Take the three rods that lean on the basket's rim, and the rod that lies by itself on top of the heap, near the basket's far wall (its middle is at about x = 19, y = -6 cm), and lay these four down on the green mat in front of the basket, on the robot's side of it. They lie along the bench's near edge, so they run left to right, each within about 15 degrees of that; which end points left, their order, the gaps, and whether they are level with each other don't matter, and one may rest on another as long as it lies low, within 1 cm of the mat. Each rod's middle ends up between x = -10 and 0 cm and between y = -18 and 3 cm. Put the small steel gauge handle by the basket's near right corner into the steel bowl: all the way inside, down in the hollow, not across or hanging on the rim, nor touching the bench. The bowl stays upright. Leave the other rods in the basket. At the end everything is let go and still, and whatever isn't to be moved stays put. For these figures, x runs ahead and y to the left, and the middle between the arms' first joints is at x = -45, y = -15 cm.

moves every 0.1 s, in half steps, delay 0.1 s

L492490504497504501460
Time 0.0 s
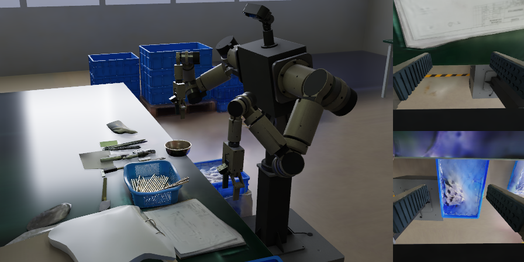C519 R483681808502600497464503593076e496646853 L533681593496600502464496593076e580644582

L485482505497508503460
L485480507496508505460e497470473
L485478507496508505467e500464466
L486478503494508504481
L485478505494508504492
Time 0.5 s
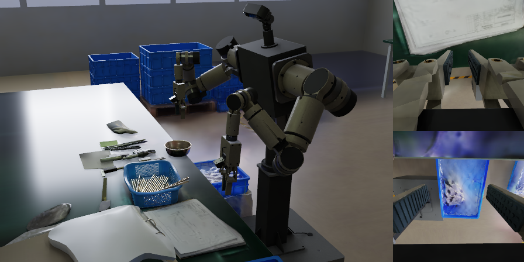C519 R483681808502600497464503593076e496646853 L529675594493600499472499596015e579639579

L490488503e497478484
L497498501e506484483
hold
hold
hold
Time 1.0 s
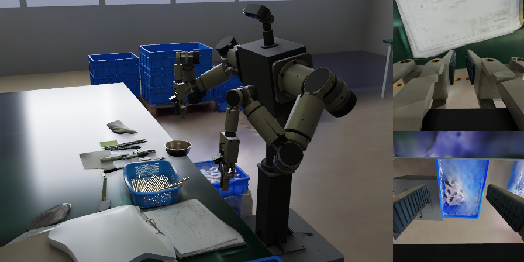C519 R483681808502600497464503593076e496646853 L528674595492600498474500596015e577637578

L497500503e499502504
L485504512501504504500e496510511
L471506521500508511500e492520523
L461508531502510513500e488528534
L451508540503512516500e484534545
L446506549501514520500e483540558
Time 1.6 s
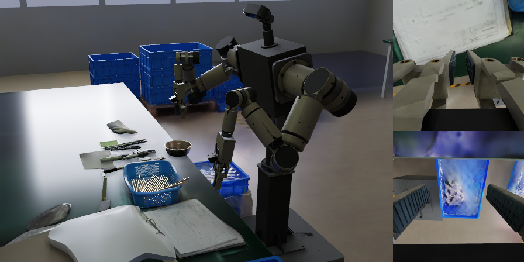C519 R483681808502600497464503593076e496646853 L519675601481598499481497598015e575642586

L442504555503516522500e484542567
L441502557503514522500e486542574
L443496558500512523500e487542583
L447492557500510523500e491540590
L453488553500508523500e496536594
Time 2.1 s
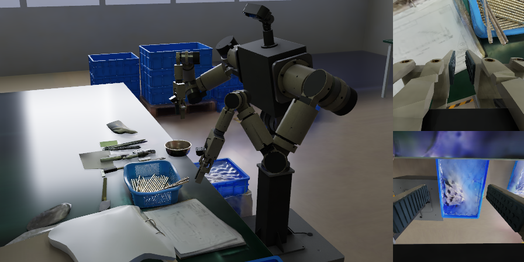C519 R483681808502600497464503593076e496646853 L502674616459591503494495600015e571653606

L462486546500506523500e499530596
L471486538499502519500e502524594
L478486530498500516500e503514592
L485486522497498514500e505508591
L495490515497494509500e505502585
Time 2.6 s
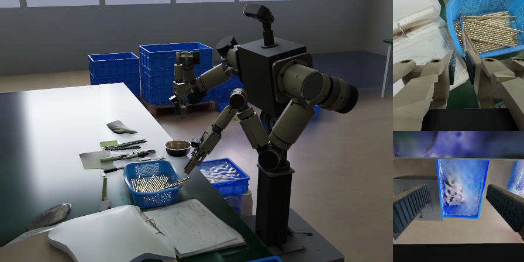C519 R483681808502600497464503593076e496646853 L494670624443582501497497600015e572659631

L502492511497494508500e508498577
L506496506499496504500e508494567
L509498503497494501500e505492555
L511498500e507492545
L508500501500498500500e505494534
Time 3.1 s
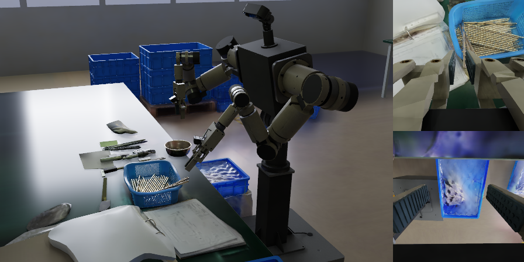C519 R483681808502600497464503593076e496646853 L496669625440580495492499600015e573658648

L504500499e504496523
Le503494520
Le501494520
Le501494520
Le501494520
Le501494520
L497502501e500500500
L490506505498502495500e491494495
L483510506496504488500e481486489
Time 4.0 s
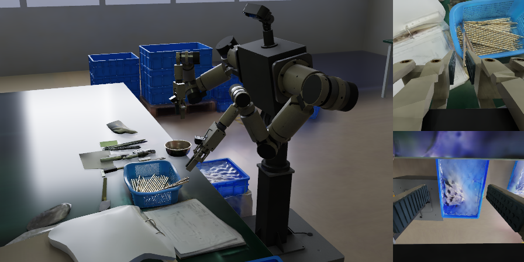C519 R483681808502600497464503593076e496646853 L496669626442581495492500600015e572657648

L476514506495504483500e472478483
L474518508497504480500e467474480
L476520506498504476500e462468476
L482522502499502474500e461462473
L488524498499502472500e462458476
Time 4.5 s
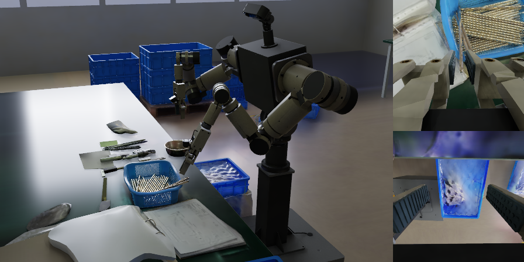C519 R483681808502600497464503593076e496646853 L490675628460592495496504600015e563649643

L494522498502500471500e462454476
L503516499504498472500e464454476
L508512496503498474500e470454478
L511510498504496476500e473458482
L513506498505496481500e479464486
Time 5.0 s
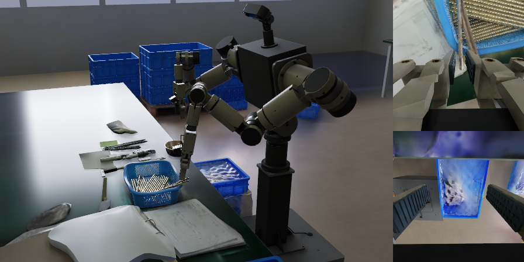C519 R483681808502600497464503593076e496646853 L491680628486599498496501600015e555638637

L511502500504496484500e485472488
L506500500502498490500e490482492
Le496494499
hold
hold
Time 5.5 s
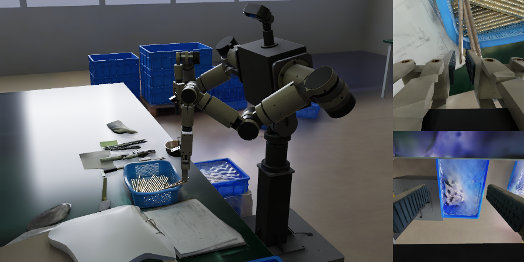C519 R483681808502600497464503593076e496646853 L493681628494600500494500600015e552633635

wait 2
L499512502
L499522502
L499524502
L499522502e506518470
L499512502e505514463
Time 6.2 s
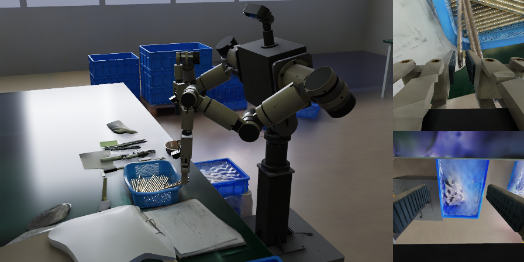C519 R483681808502600497464503593076e496646853 L492685629494600500494499600015e553635635

L499506496
L499506497
L500504500500500500486
L502502501500500500486e502504488
L500500500500500500494e502504488
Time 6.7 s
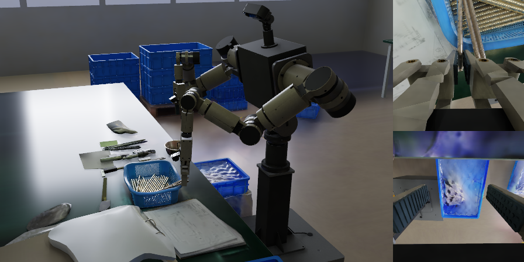C519 R483681808502600497464503593076e496646853 L492687629494600500494500600007e554636631

L501500498500500500494
L500500500500500500494
L504494501501500504494
L510488502500500506494
L510486502499500515494
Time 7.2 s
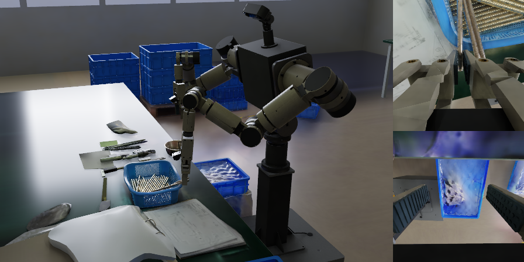C519 R483681808502600497464503593076e496646853 L493685629492600500494500600007e556640629

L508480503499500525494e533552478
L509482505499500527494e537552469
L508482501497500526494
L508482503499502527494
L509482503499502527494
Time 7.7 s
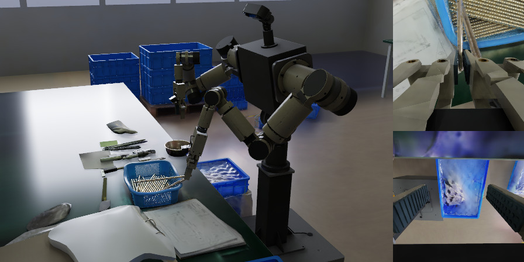C519 R483681808502600497464503593076e496646853 L495679629466594498495500600007e563651626

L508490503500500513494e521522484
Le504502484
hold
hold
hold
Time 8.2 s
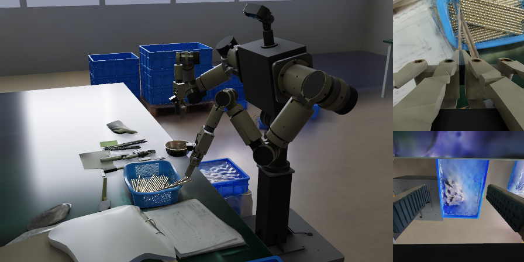C519 R483681808502600497464503593076e496646853 L496678629460592498494500600000e567654625

hold
hold
hold
hold
hold
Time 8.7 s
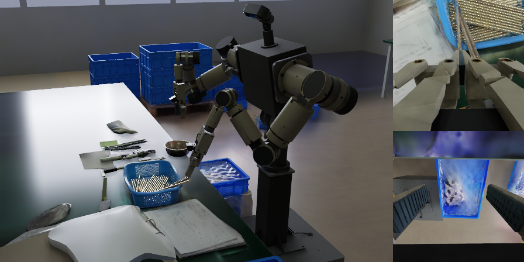C519 R483681808502600497464503593076e496646853 L496678630460592498495500600000e566653625

L498502499501498492514
L497504501501498485514
L497502501501498485512
L498502499501498485500
L496502499501498485500e478470479
L496500501501496485500e477468475
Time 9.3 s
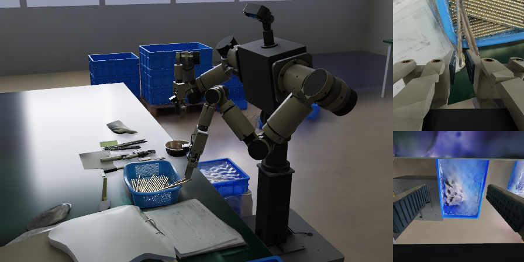C519 R483681808502600497464503593076e496646853 L495679630475597499493499600014e560647625

L497500497501496485500
L496502499501498485500
L497502501501498485500
L497502501501498485500
L496500501501498485500e478458484
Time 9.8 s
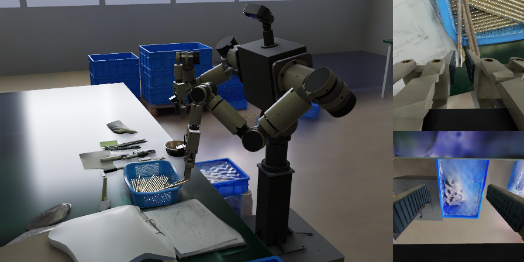C519 R483681808502600497464503593076e496646853 L495680630489599499490500599014e555638622

L498500499501496485500e479456482
L499500496499498491500
hold
hold
hold
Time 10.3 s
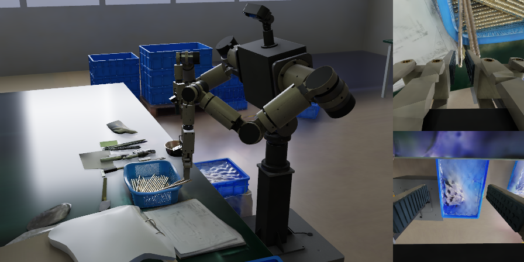C519 R483681808502600497464503593076e496646853 L494680630496600499488500599014e552633621

hold
L498512499
L498522499
L498522499
L498520499500502500500
L501516498
L501510498e504504484
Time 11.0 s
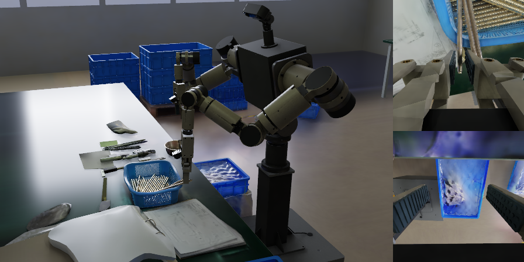C519 R483681808502600497464503593076e496646853 L494685630496600499489500599014e553635620

L500506500e502500484
L499504497500500500487
L500502500500500500487
L500500500500500500495
L501500498500500500494
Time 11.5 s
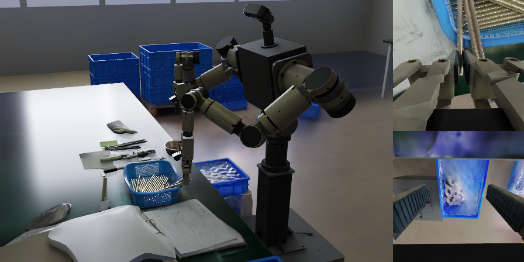C519 R483681808502600497464503593076e496646853 L494686630496600500490500599007e554636618

L501500498500500500495
L502492501501500504494
L506486502499500508494
L504486499498500516495
L502484501497500525495
L504486501497500526495
L504484501497500526494
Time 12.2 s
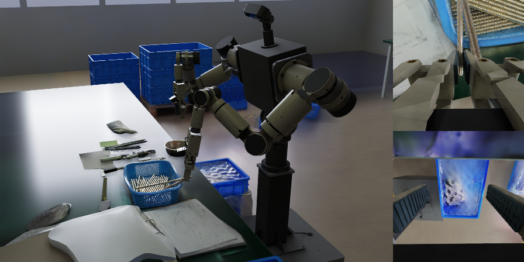C519 R483681808502600497464503593076e496646853 L494681630477597498490500599007e559644617

L504484501497500525495
L504486501497500525495
L502494501499500515495
hold
hold
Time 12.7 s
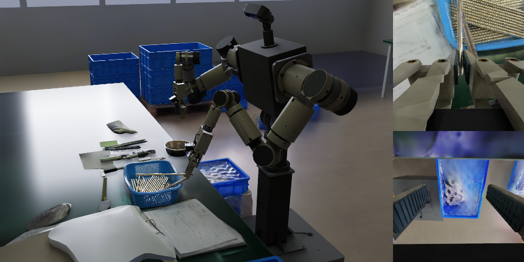C519 R483681808502600497464503593076e496646853 L495679630462592496490500599007e565651614

hold
L502500501500506500494e499498496
L505502508497524497495e500496483
L512502519496542494494e499490472
L519502524496556494495e504488461
L527502525495566496494e506486453
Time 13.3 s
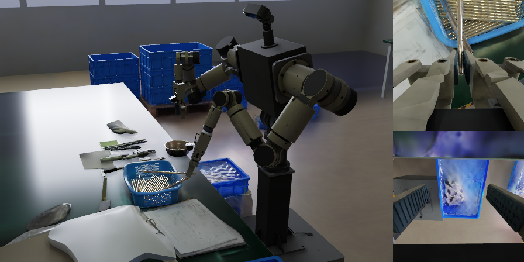C519 R483681808502600497464503593076e496646853 L499679635466594507528503596007e566649608

L535502526495570496494e507484451
L540500525495566496494e506482455
L539498521497558497494e506482460
L535498515499546497494e505486468
L521498508500526500494e505492481
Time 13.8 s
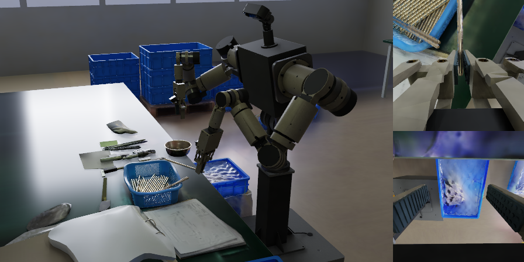C519 R483681808502600497464503593076e496646853 L508679641477595521573503569007e567646599

L506500502500508500494e503498492
hold
hold
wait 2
L504510501500504500494e506504496
L514536507503516499494e519514488
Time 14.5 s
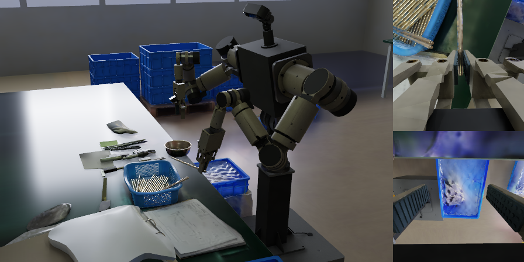C519 R483681808502600497464503593076e496646853 L510681642478595523578503563007e570647595

L527566514505530498494e535524479
L537584516505536498494e546528474
L542586513504536499494e547526475
L541572511504530499494e542520479
L528546506503518499494e526512488
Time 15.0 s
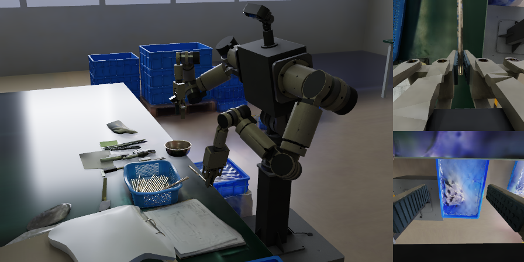C519 R483681808502600497464503593076e496646853 L518700646487594532593500537007e578651591

L511518500501506498494e510504497
hold
hold
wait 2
L500504500
L500508500
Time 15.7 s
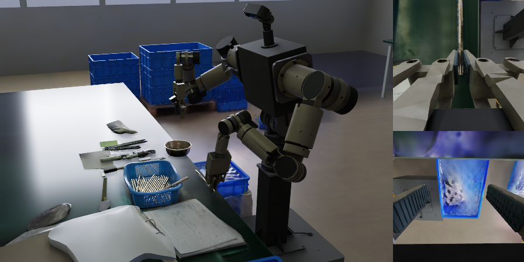C519 R483681808502600497464503593076e496646853 L520703646488594533594500535007e580652590

L500510500
L500510500
L500508500
L500504500
L502502501500500500519
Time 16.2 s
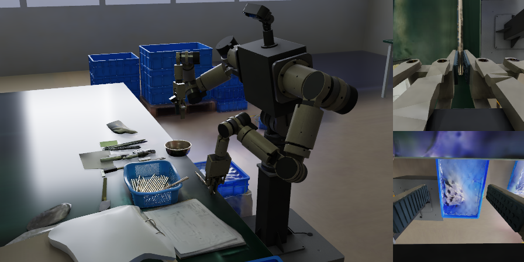C519 R483681808502600497464503593076e496646853 L520705646488594533594499535007e581653590

L502500501500500500519e504508508
L500500500500500500515
hold
hold
hold
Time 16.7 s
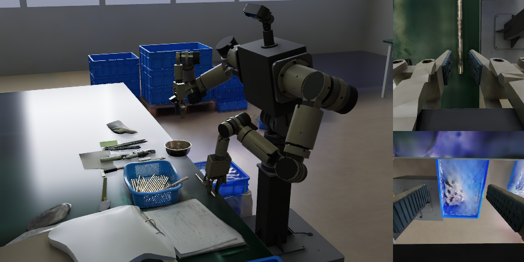C519 R483681808502600497464503593076e496646853 L520705646488594533594500535025e581654591

hold
L500488500
L500476500
L498480499
L498492499
hold
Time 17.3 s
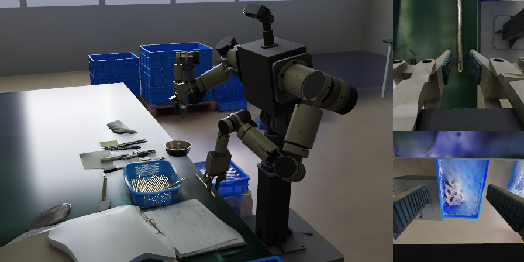C519 R483681808502600497464503593076e496646853 L520701646488594533594500535025e578651591

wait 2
L487488495498494499500e489494502
L456454482497476497500e460472511
L425410471496460494500e430444517
L415378469494452494500e412420525
L425366477496450494500e417410529
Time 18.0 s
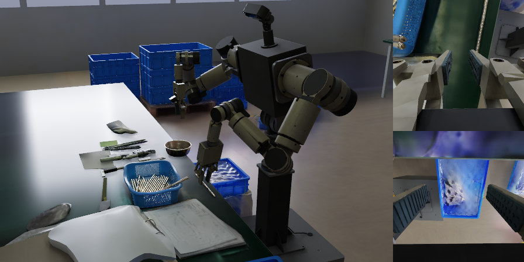C519 R483681808502600497464503593076e496646853 L506684640485596525580497560025e569643594

L448380490499460496500e435418527
L471422498499476497500e461446520
L489472500500492500500e487478508
L498496499
hold
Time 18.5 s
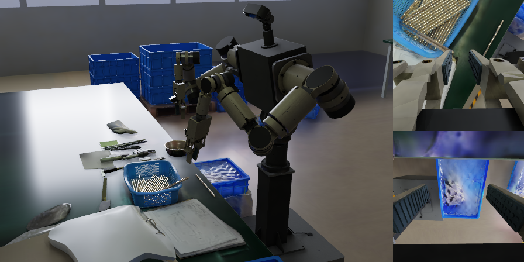C519 R483681808502600497464503593076e496646853 L499667639482596522566495575025e557630599

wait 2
L494502500501496498500e496498505
L481508499501482496500e491496512
L464514500502468494500e488494521
L453522496501456492500e482490532
L447528494500446489500e479488539
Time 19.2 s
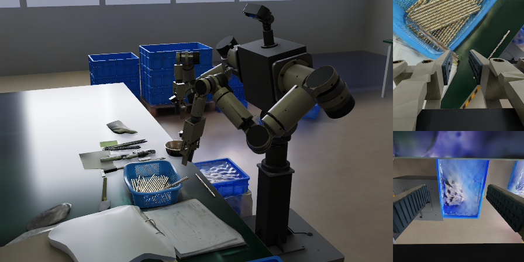C519 R483681808502600497464503593076e496646853 L490671637482597517541491591025e554628604

L446534491500444489500e478486543
L452538487497442490500e479486546
L461540486495442490500e480484548
L469538487493448491500e483482547
L478534485490454492500e485484541
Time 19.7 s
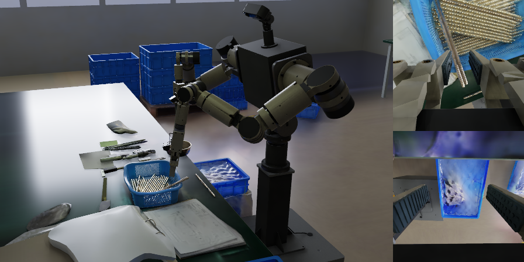C519 R483681808502600497464503593076e496646853 L479681634485599505491494599025e550625614

L486530486491462495500e490486535
L493522489492474497500e493492525
L496512494496484499500e496494516
Le498496506
hold
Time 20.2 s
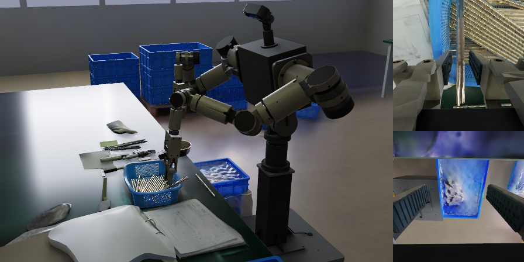C519 R483681808502600497464503593076e496646853 L477686631487599496469500595025e548623621

hold
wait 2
L500512500
L498524499
L496526499
L496526499
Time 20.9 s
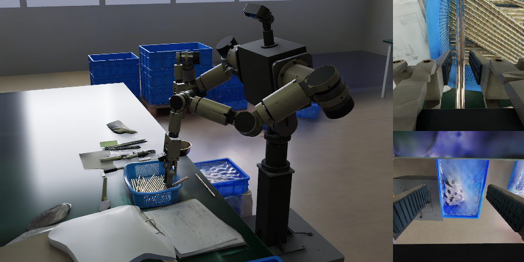C519 R483681808502600497464503593076e496646853 L476690631487599496468499595025e548623621

L498522499498502499500
L500514500
L500506500
L500502500500500500476
L500502500500500500476
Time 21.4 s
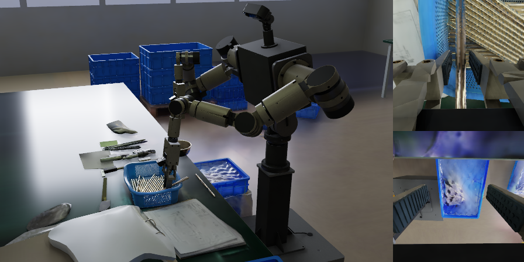C519 R483681808502600497464503593076e496646853 L476693631487599496469500595015e548625622

L500500500500500500487
L500500500500500500487
L500500500500500500488
L506494502499500502490
L509488503500500506490
L508482503496500516490
L506478502492500521490
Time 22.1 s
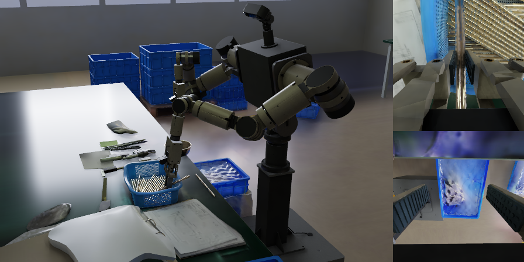C519 R483681808502600497464503593076e496646853 L477690631481598494469500595014e551630619

L506486502495502515490e519532477
L504486501495502515490e519528477
L504478499492500521490
L506484502496500516490
L506484502496500518490
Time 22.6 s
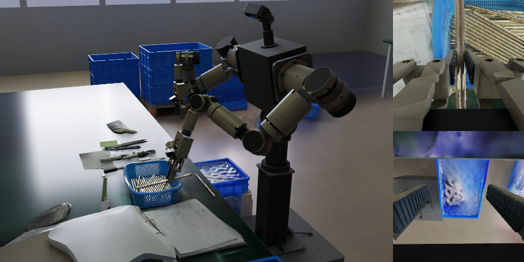C519 R483681808502600497464503593076e496646853 L478685632465593489469500595014e557640615

L506476502492500523490
L505486504495502515490
L502496501
Le502508511
Le502506513
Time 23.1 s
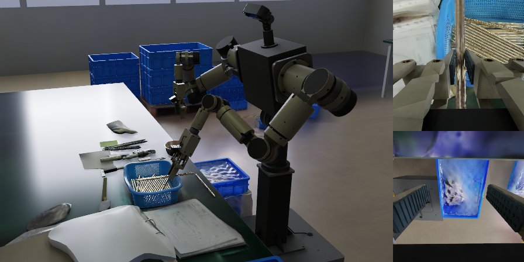C519 R483681808502600497464503593076e496646853 L479681632454588485469500595014e560645613

hold
hold
hold
L501500503501502498490e499500502
L505502508499510496490e499498497
L512504513498522493490e502498490
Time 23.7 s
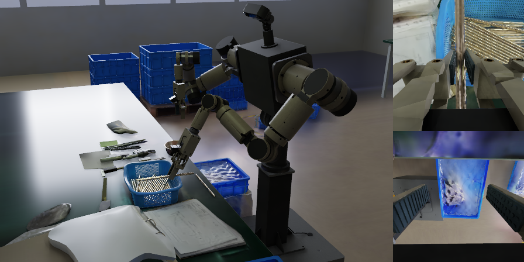C519 R483681808502600497464503593076e496646853 L479682633455588487473500596014e561646614

L517506519500534489490e501496485
L521504525500540489490e502494482
L526500529500546489490e503494480
L530498530502554490490e504494478
L533494531503556492490e504494476
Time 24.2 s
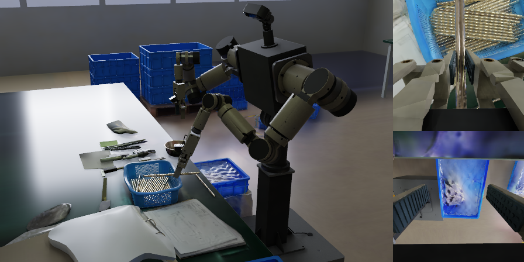C519 R483681808502600497464503593076e496646853 L486682640463593505516501599014e561644609

L535492534502556494490e503492475
L536488535503558497490e502490477
L538484531504556499490e504492478
L535482528504552501490e503492480
L532482524503546503490e502492482
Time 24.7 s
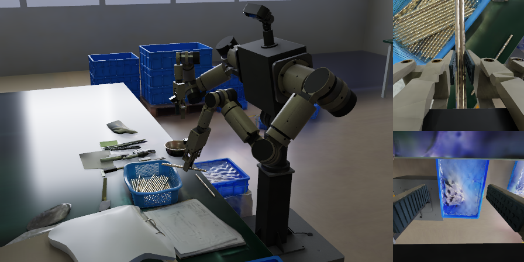C519 R483681808502600497464503593076e496646853 L497679650474593526565498576014e562642603

L527484520503536503490e503494486
L520488516503526503490e502496490
L512492509502516501490e502498494
L506496502500506500490e501498498
hold
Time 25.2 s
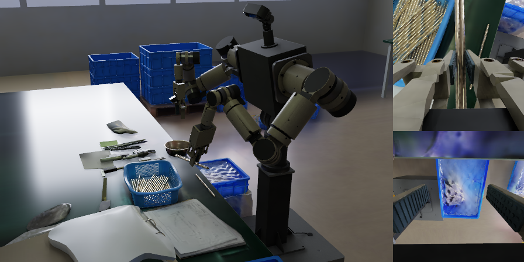C519 R483681808502600497464503593076e496646853 L501676653478592532580498560014e563641600

hold
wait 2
L501512503502504501490e507508498
L507542511504514501490e519522494
L514574516506524502490e532538493
L522592516507528505490e543546492
